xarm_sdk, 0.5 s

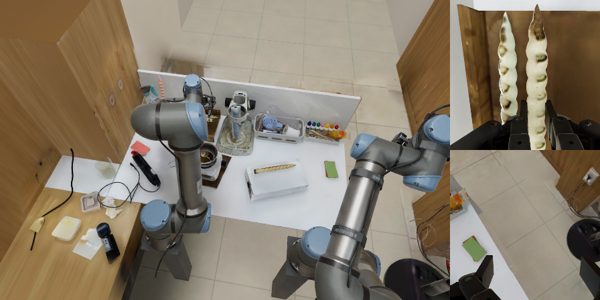R 286 -561 416, 40 -26 -88, -55 -84 0, 88. L 616 285 58, 17 0 -99, -99 0 -17, 18. Camera -382 -25 1265, 56 9 -82, 17 -99 0
right.set_servo_cartesian([286.4, -561.1, 415.7, -179.9, -28.2, -33.4])
right.set_gripper_position(850)
left.set_servo_cartesian([615.6, 284.6, 57.9, -170.3, 0.2, -90.2])
left.set_gripper_position(179)

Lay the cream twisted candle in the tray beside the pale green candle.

left.set_servo_cartesian([632.9, 284.0, 50.9, -170.3, 0.3, -90.2])
left.set_gripper_position(1)
